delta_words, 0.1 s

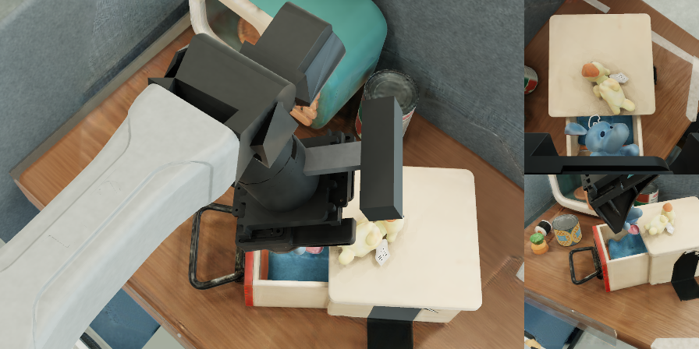R 17 629 236, 41 91 -4, -8 -1 -100, 42. Camera 770, 0 91 42, 100 0 0

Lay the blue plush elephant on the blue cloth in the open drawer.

R left 5 down 23 away 5 ccw 1 tipleft 1 close 6
